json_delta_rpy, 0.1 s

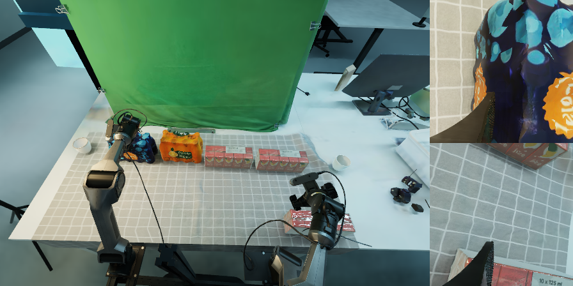R 215 -398 205, 54 -25 -80, 22 -88 42, 99. L 480 391 160, 33 41 -85, 93 1 36, 99. Camera -103 -32 890, 62 0 -78, 4 -100 3

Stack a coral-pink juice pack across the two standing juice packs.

{"left": {"position": {"x": 0.8, "y": -0.5, "z": 0.0}, "rotation": {"roll": -0.1, "pitch": -0.1, "yaw": 0.0}}}
